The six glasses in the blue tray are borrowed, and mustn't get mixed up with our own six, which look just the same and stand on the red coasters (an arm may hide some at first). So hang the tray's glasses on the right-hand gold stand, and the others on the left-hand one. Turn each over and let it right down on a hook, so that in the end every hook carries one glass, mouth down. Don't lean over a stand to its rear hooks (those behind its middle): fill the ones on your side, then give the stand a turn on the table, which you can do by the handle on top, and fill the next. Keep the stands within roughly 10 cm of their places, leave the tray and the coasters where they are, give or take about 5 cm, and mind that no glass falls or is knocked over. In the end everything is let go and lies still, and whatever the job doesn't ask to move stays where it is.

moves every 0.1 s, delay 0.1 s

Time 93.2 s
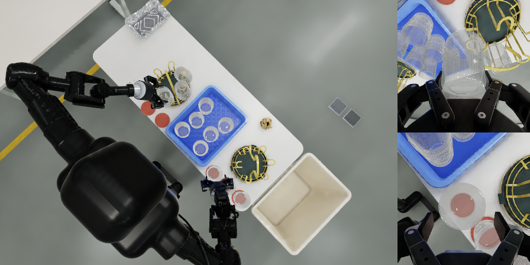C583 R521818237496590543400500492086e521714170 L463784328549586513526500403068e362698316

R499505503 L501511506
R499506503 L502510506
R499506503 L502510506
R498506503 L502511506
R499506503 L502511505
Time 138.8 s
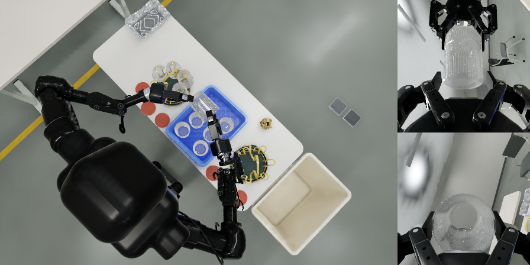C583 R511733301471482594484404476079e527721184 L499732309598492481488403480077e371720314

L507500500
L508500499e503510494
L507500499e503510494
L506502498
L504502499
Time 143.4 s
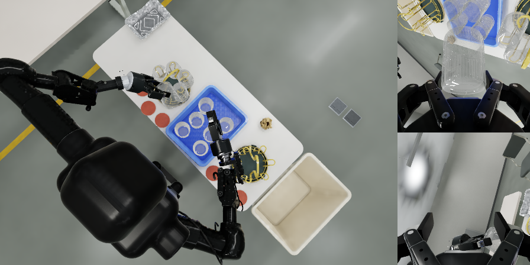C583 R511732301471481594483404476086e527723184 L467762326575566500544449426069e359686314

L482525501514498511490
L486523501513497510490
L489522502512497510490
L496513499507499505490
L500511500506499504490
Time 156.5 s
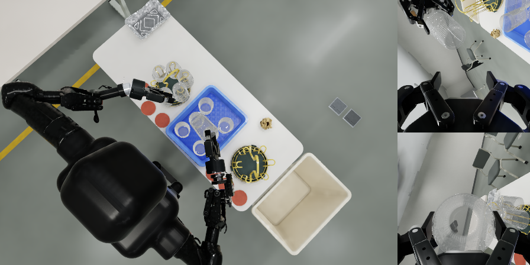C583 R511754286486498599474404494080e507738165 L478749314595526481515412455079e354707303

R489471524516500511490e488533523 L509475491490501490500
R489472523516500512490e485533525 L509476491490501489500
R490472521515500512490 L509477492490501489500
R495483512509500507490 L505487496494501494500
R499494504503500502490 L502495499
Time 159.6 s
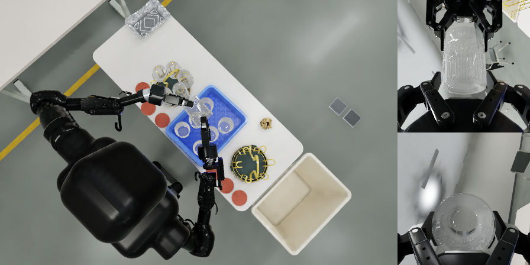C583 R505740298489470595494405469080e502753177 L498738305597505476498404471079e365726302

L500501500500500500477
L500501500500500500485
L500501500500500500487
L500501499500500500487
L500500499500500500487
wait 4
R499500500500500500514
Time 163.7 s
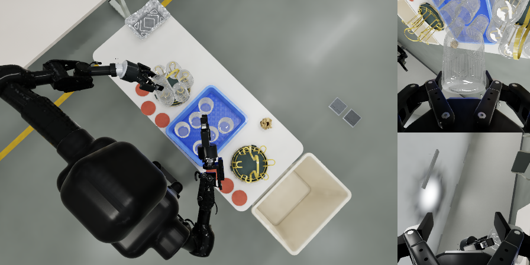C583 R505740298489469595494405469086e502754177 L461762334576564488528452417069e355689310

L474519515512501508490
L476519512510501508490
L476517513510501507490
L474518515512501507490
L476517513510501507490
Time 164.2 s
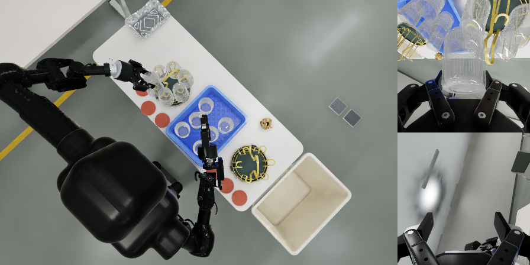C583 R505740298489469595494405469086e502754177 L450771340568574500530472409069e355685310

L481515511509501505490
L485514511510500504490
L487514509508500504490
L490510506506500503490
L494506505504500502490
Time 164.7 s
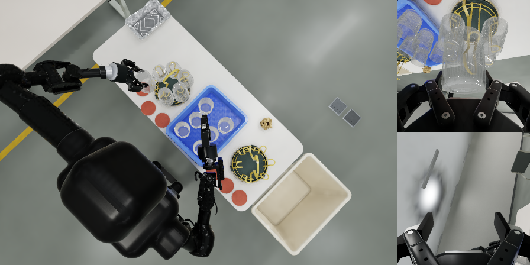C583 R505740298489469595494405469086e502754177 L441778345561578512530492405069e354686309

L498506503503500501490
L500507504503500501490
L501507504503500501490
L502507504504499501490
L502507503504499501490
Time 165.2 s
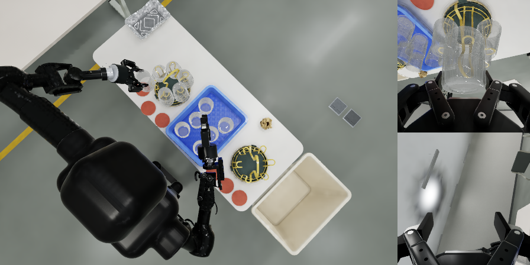C583 R505740298489469595494405469086e502754177 L441782347559579517530498405069e354689309

L502506502
L501504502501500500490
L500502502
hold
hold
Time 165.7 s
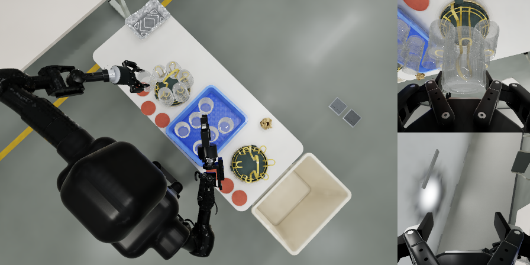C583 R505740298489469595494405469086e502754178 L442784347559579518530500405069e354691308

hold
R497504503498499498500e501500501
R489518509493496494500e504500505
R479535517486493489500e508500510
R474553520479490483500e511499515
R476567518474489477500e514498518
R487577513471491472500e516496521
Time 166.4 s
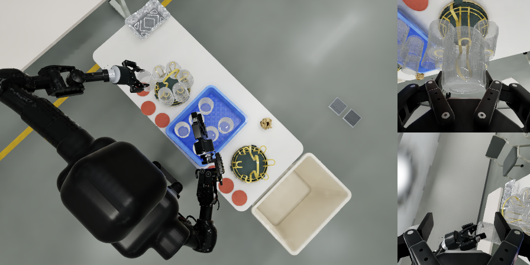C583 R496763305473505596471404497086e506753183 L442784347558579518530500405069e354691308

R501580505471492469500e516495522
R519576498471494467500e516494523
R535566492473497466500e515493522
R545550490477498467500e513492520
R547534490481500470500e511493518
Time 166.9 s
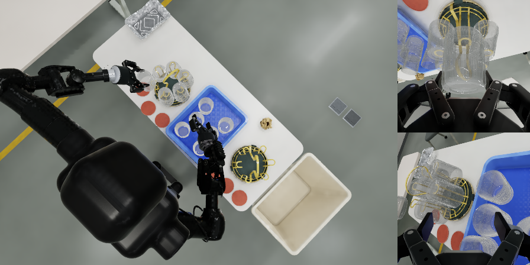C583 R505798303485561578425442532086e513751192 L442784347558579518530500405069e354691308

R540519492487501477500e508494513
R524509495493500487500e505496508
R510503498497500495500e502498504
hold
hold
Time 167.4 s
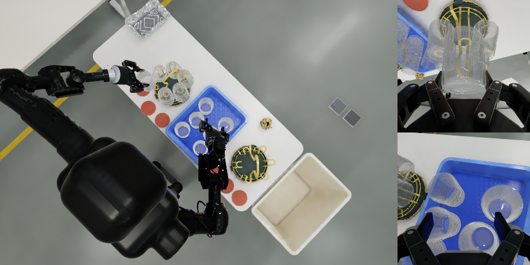C583 R520806300506575566413471540086e516749197 L442784347558579518530500405069e354691308

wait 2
R508509499497500496500e500501504
R528529495492501486500e498503512
R543540490489501478500e497505516
R534531491490500482500e497504513
R514513496496500493500e499502507
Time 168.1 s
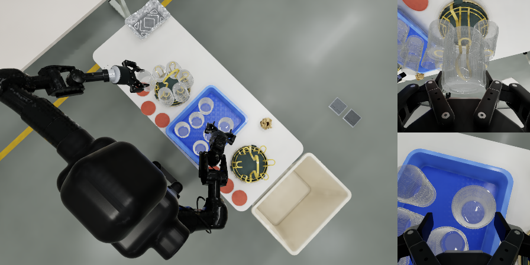C583 R532817298523579557410496543086e515750201 L442784347558579518530500405069e354691308

R503502500
hold
hold
hold
R502502501 L503504501
R502504502 L505508502
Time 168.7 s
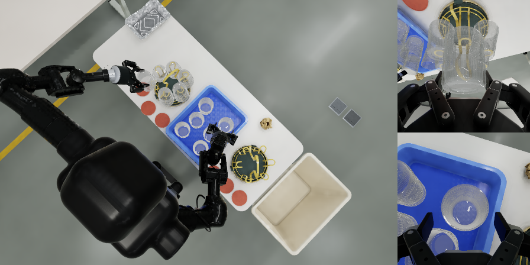C583 R534819297526579556409499542086e515750203 L442784347558579519530500405069e354692308

R502504503 L507509502
R500504504 L508509502
R501504504 L508509502
R501504504 L508509502
R501504504 L507510501
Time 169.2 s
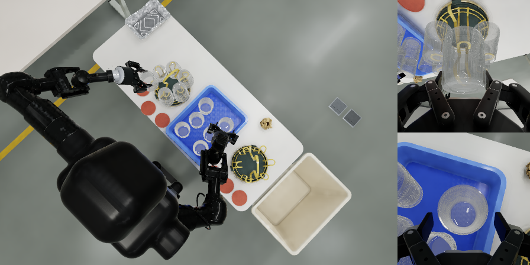C583 R535822298526579556410500543086e514750205 L444789349558579519531500405069e355699308

R501504504 L507510500
R500504505 L505510500
R501503505 L503511500
R500503504 L502511500
R501504504 L503511500
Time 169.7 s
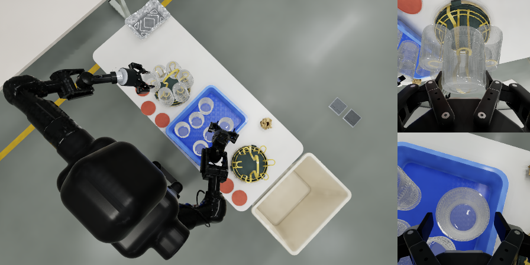C583 R536824300526579556410500543086e514751207 L446795349558579519531500405069e356705308

R500505504 L503511500
R501504504 L503510500
R500502503 L502505500
R500501503 L502505500
R500502503 L502507500
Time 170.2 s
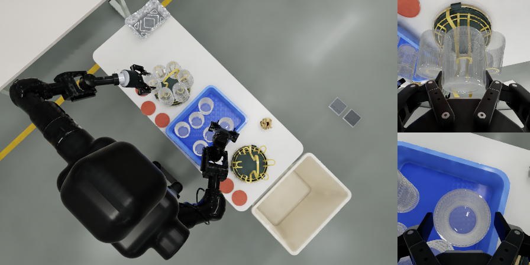C583 R537826301526579556410500543086e513751209 L446801349558579519531500405069e358710307

R500502503 L502507499e505503504
R500502503 L502506499e505501505
R500502503 L502504503
R500502503 L502503504
R499502503 L502504500
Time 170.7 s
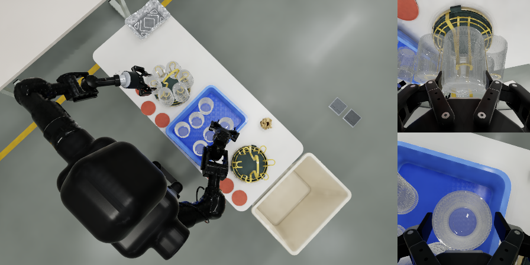C583 R537827302526579556410500543086e513751210 L446804349558579519531500405069e360712308

R499501503 L501504499
R500501502 L501504499
R500501502 L501504499
R499501502 L501503499
R499501502 L501503499e504499505
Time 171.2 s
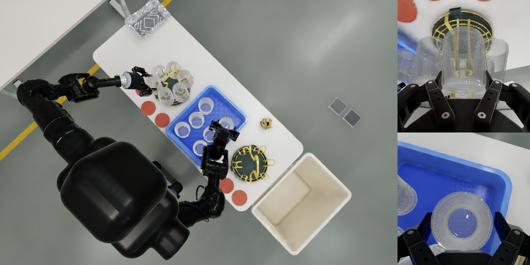C583 R537828303526579556410500543086e513752211 L446807349558579519531500405069e361714308

R500501502 L501503499e504499505
L501499504
R499500502 L501499504
R499501502 L500501501
R499501502 L501502500
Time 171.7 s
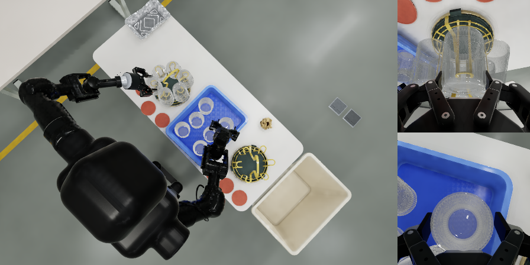C583 R537828303526579556410500543086e513752212 L446808349558579519530500405069e362714309

L501502499
R500500501 L501501499
R500501501 L501502499
R500501502 L501502499
L501502499
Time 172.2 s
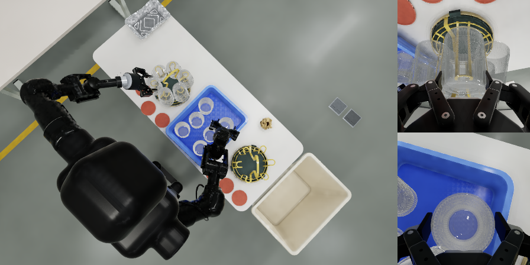C583 R537829304526579556410499543086e512752213 L446810349558579519531500405069e363715309

R500501501 L501502499e503498504
R501501501 L501502499e503498505
L501498503
L500497504
hold
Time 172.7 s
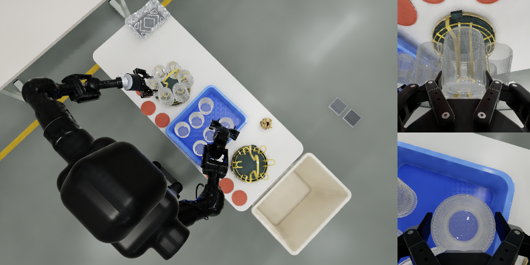C583 R537829304526579556410500543086e512752213 L447810349558579518530500405069e363715310

hold
hold
hold
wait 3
L500500500500501500514
L500500500500501500510
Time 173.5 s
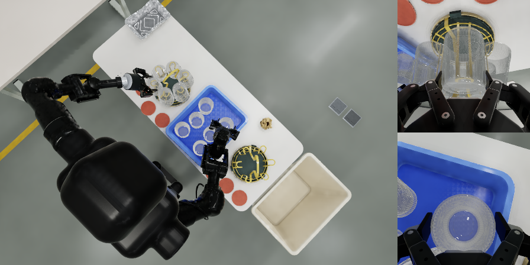C583 R537829304526579556410499543086e512752213 L446810349559579518530500405069e363715310

L500501500500500500507
L499502499
L499501499
hold
L494493497
L488484495
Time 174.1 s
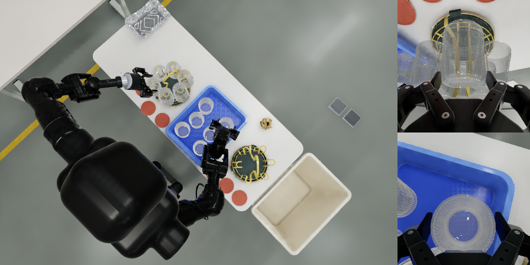C583 R537829304526579556410499543086e512752213 L446809349559579518530500405078e363714310

L480475495500500502500
L476471494500500504500
L479469492500499507500
L483468489499498510500
L496466486498499510500
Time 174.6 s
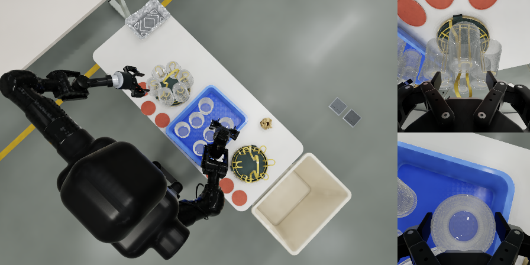C583 R537829304526579556410499543086e512752213 L439796345554582519532501405078e357698311

L505466484498500510500
L519468483499500509500
L527470483500501508500
L532474483500503505500
L533479485500503503500
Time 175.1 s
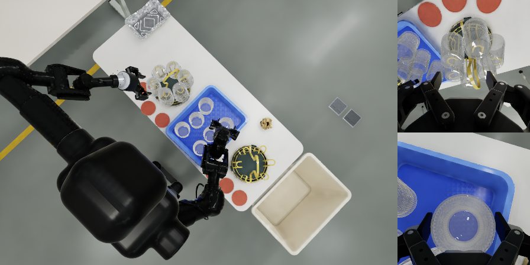C583 R537829304526579556410499543086e512752213 L445781337538591516533503406078e358682314

L528485489
L530485487500503500500
L531486486500504501500
L535484485500504499500
L535486485500504499500
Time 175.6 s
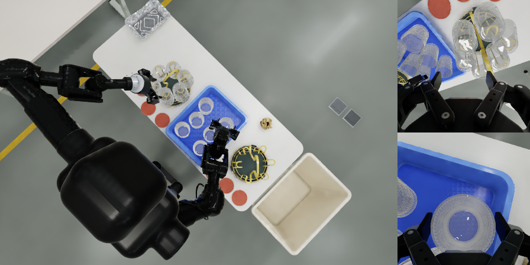C583 R537829304526579556410499543086e512752213 L458775331534593515529504404078e362691317

L536486483500506498500
L538485482500507497500e527518515
L525490488500504498500e520504513
L527486491502505497500
L530488486502508497500
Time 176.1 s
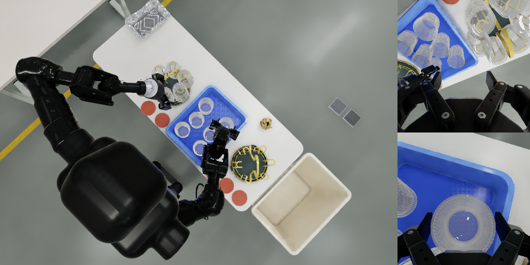C583 R537829304526579556410499543086e512752213 L472770324536593512522504402078e371700323

L534488480500509496500
L522492488500506497500e518495510
L521492486501508496500e515489510
L526487486502511494500
L525489484501511494500
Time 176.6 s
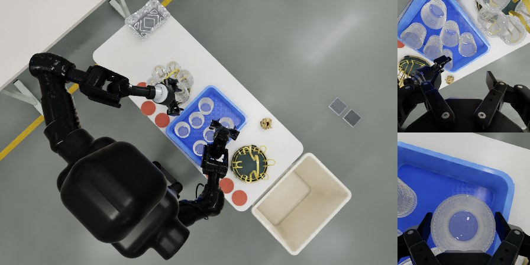C583 R537829304526579556410499543086e512752213 L484766316542590507507504400078e380701327

L520493481501512494500
L519494478501514493500e508491505
L516494478501516491500e505488505
L516490485502516490500
L510495486501515491500
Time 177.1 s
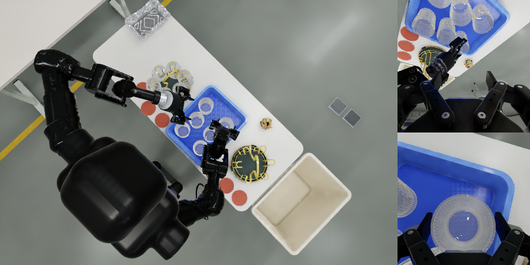C583 R537829304526579556410499543086e512752213 L494762305555583496482507402078e384700329

L508497485501516491500
L505499486501516491500
L505499488502515490500
L504500489501515491500
L503501488500516491500
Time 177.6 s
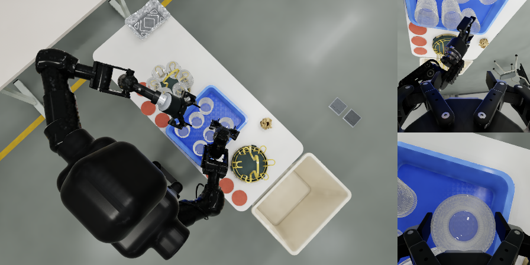C583 R537829304526579556410499543086e512752213 L498761298566573480456516412078e384700329

L504501489501516491500
L504502489501516491500
L505501490501516490500e522500505
L505502491501516490500e526498506
L509497495502516489500
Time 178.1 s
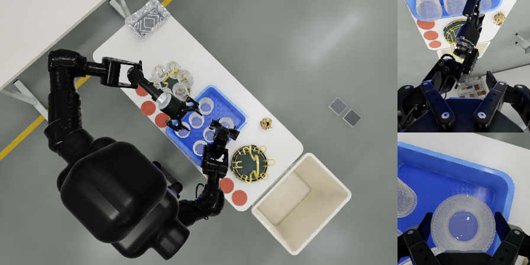C583 R537829304526579556410499543086e512752213 L499762292568562461435526428078e391702330

L508500494502516490500
L505502494501509495500
L505502495500505498500e518495502
L504503495500505498500e520492503
L509500497502505496500
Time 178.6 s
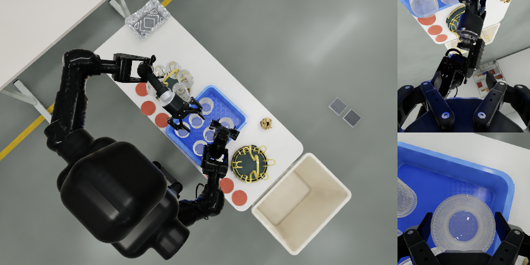C583 R537829304526579556410499543086e512752213 L501763289566555449426534442078e401704331

L508500496501504496500
L503501496
L500501497e505495501
L500500498e504494501
L502496500
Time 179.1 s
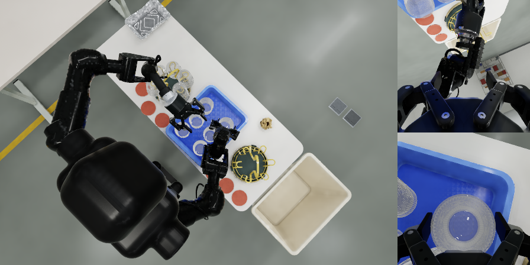C583 R537829304526579556410499543086e512752213 L502764288566554447425537445078e406703331

L502497499
hold
hold
hold
L500500500500500500510
L500500500500500500510
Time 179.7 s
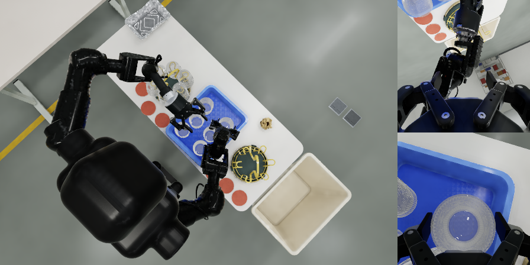C583 R537829304526579556410499543086e512752213 L503763288566553447425538446081e407703331

L500500500500500500506
Le504494501
Le504495501
L502498500
L500500500
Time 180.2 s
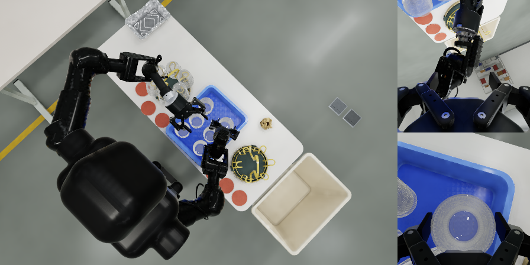C583 R537829304526579556410499543086e512752213 L503763288566553447425538446086e408702332

L498502500
L498502500
hold
hold
hold
